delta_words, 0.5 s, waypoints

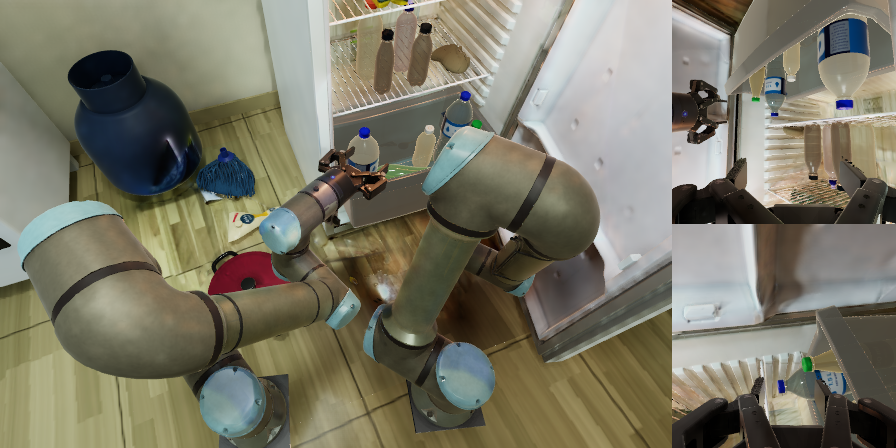R 365 764 707, 35 15 92, -16 98 -11, 51. L 63 668 595, 59 21 78, -80 0 60, 87. Camera 1187, -2 85 53, 100 2 0

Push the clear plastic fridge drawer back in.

R left 65 down 74 near 28 tipaway 5 ccw 8 tipright 6 open 1 L right 0 tipaway 0 open 1
